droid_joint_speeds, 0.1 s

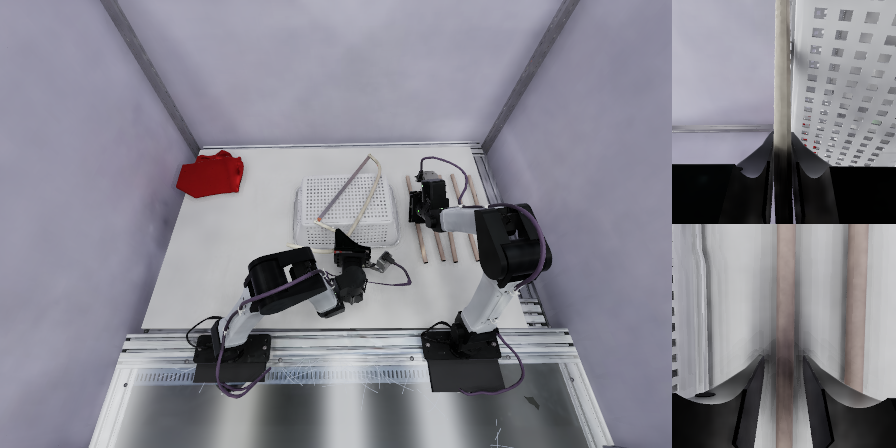R joints 8 106 50 9 5 5, 421 -252 18, 70 2 -72, 3 -100 0, 29. L joints -69 126 45 79 -66 88, 295 10 112, 100 -5 -2, -2 -1 -100, 10. Camera -114 14 860, 51 1 -86, -1 -100 -2

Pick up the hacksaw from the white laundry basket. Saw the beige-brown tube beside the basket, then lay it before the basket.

[0.00, 0.00, 0.00, 0.00, 0.00, 0.00, 0.70, 0.00, -0.14, -0.01, -0.13, 0.00, -0.07, 1.00]
